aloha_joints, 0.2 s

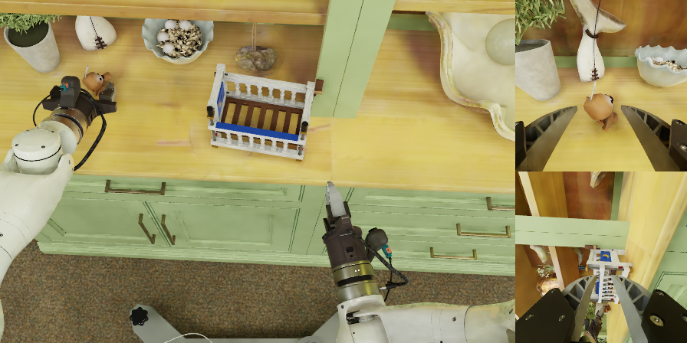R joints -26 -37 -46 -110 -160 -43 77, 463 -165 90, 98 18 -1, 0 -4 -100, 22. L joints 36 -46 -18 -56 -77 10 6, 723 335 55, 87 -4 -48, -5 -100 -1, 65. Camera 85 -26 1048, 40 0 -92, 0 -100 0
[0.629, -0.803, -0.314, -0.978, -1.335, 0.166, 0.107, 0.84, -0.448, -0.644, -0.796, -1.913, -2.798, -0.748, 1.348, 0.28]

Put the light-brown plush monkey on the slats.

[0.620, -0.833, -0.309, -0.928, -1.326, 0.159, 0.089, 0.85, -0.448, -0.644, -0.796, -1.913, -2.798, -0.748, 1.348, 0.29]
